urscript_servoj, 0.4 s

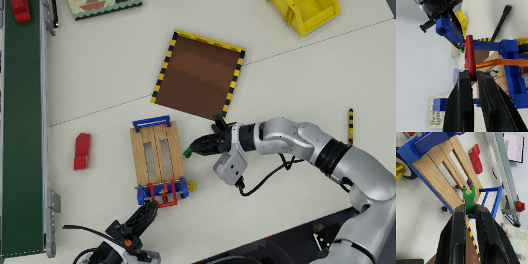R joints -61 -63 61 8 6 -31 28, 324 -46 127, 28 81 -51, 51 32 80, 8. L joints 1 48 3 -26 24 -39 -31, 238 68 140, 52 -84 -16, -23 4 -97, 7. Camera 78 37 947, 32 -11 -94, -33 -94 0
servoj([-1.0627, -1.0973, 1.0657, 0.1332, 0.1084, -0.5367, 0.4852]) # right
rq_move(229) # right
servoj([0.0183, 0.8411, 0.0554, -0.4557, 0.4120, -0.6738, -0.5395]) # left
rq_move(233) # left

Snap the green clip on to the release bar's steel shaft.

servoj([-1.1271, -0.9622, 1.0144, 0.4250, -0.1937, -0.9535, 0.3193]) # right
rq_move(255) # right
servoj([0.0177, 0.8411, 0.0574, -0.4558, 0.4116, -0.6733, -0.5422]) # left
rq_move(255) # left
